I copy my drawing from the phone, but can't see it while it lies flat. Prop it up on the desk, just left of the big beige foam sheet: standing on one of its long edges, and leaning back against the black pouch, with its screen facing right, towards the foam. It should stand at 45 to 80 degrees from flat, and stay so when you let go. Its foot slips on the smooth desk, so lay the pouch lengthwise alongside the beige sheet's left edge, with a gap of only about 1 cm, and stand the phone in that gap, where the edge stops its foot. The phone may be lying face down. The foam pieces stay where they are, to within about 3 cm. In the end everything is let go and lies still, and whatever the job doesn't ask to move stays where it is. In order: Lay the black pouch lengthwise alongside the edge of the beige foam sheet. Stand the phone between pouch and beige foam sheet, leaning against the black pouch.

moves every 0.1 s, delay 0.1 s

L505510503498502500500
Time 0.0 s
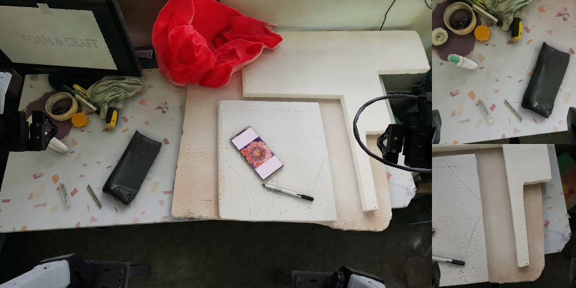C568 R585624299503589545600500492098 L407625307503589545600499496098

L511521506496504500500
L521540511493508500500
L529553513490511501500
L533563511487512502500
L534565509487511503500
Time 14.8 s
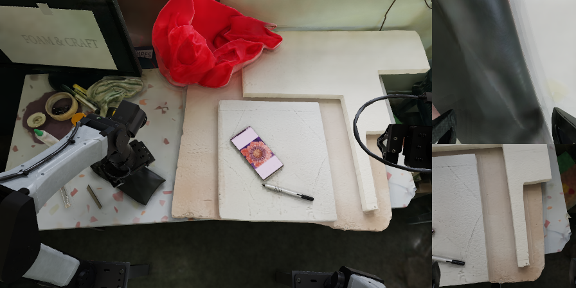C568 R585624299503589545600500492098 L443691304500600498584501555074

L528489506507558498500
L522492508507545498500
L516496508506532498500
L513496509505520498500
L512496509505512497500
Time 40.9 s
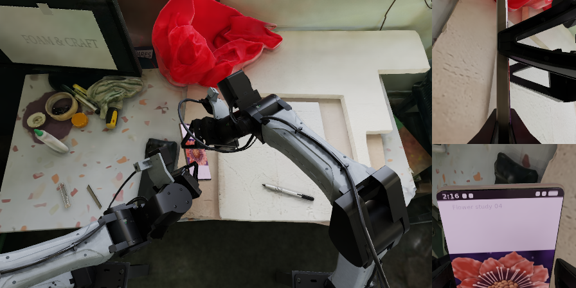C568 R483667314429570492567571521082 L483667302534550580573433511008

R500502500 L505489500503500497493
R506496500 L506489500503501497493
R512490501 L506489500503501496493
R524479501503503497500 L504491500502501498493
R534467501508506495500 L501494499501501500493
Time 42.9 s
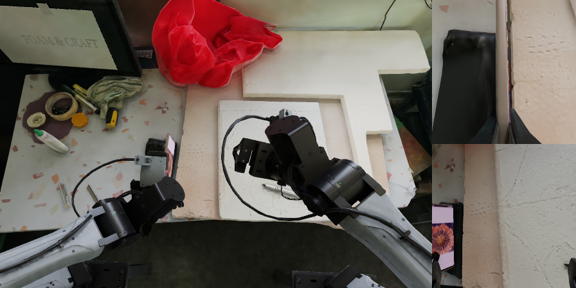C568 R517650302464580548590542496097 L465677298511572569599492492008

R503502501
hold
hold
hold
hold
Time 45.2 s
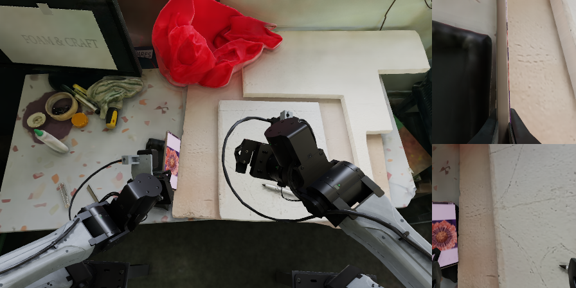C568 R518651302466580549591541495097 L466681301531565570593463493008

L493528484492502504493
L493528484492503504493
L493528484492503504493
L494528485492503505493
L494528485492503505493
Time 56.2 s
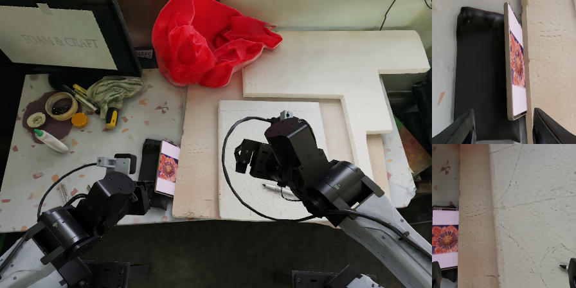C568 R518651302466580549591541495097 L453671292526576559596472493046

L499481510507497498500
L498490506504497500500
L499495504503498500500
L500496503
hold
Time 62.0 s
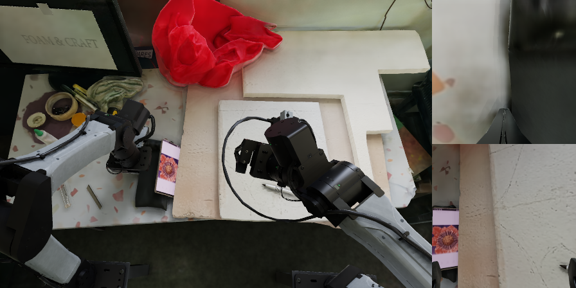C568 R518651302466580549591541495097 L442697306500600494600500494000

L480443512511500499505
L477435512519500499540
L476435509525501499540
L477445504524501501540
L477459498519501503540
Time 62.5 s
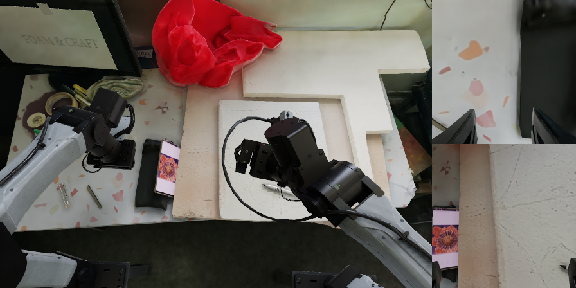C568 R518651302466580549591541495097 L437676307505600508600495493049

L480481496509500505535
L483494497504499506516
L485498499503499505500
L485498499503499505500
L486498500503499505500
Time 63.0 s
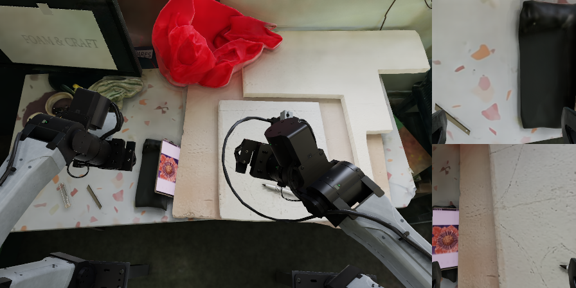C568 R518651302466580549591541495097 L435670306507598517600494492089

L486497500503498505500
L489497501503499504500
L493498501502499503500
L496499501
hold
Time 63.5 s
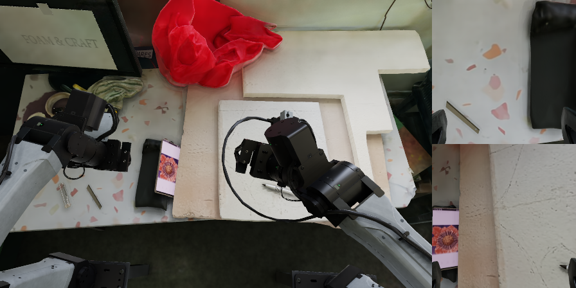C568 R518651302466580549591541495097 L432669306503598519600499493089

hold
hold
hold
hold
hold
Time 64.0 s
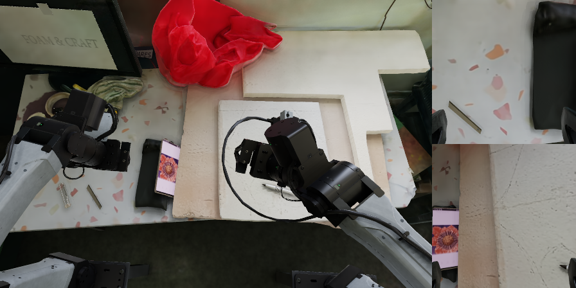C568 R518651302466580549591541495097 L431669306502598519600499493089

hold
hold
hold
hold
hold
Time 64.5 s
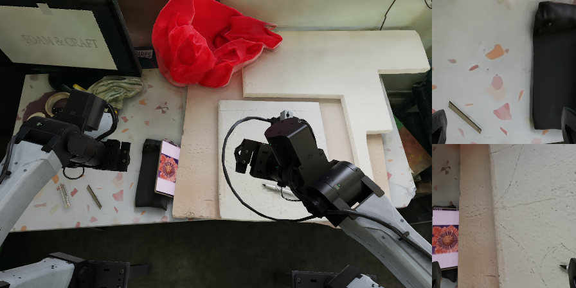C568 R518651302466580549591541495097 L431669306502598519600499493089

hold
hold
hold
hold
hold
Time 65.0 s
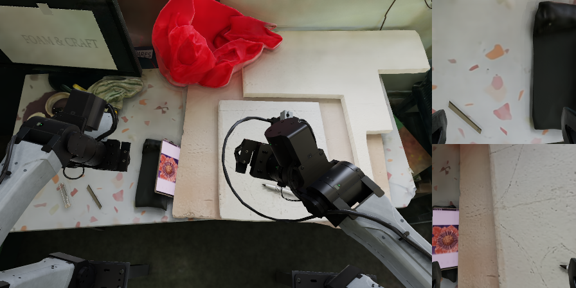C568 R518651302466580549591541495097 L431669306502598519600499493089

done
